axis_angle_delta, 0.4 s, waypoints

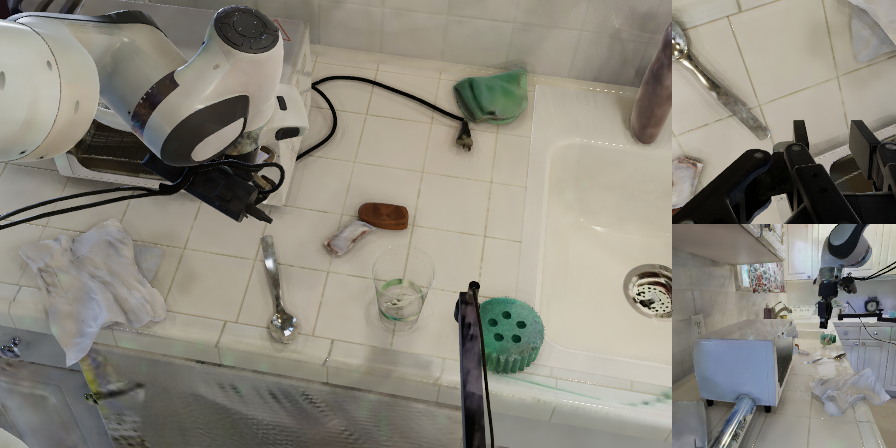R 484 -71 179, 7 22 -97, 17 96 23, 34. Camera -229 -458 1151, 58 18 -79, 30 -95 0

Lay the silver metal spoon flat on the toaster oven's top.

position: -3.1 -8.3 -6.5; rotation: -0.28 -0.36 0.89 39.1; gripper: 3.4
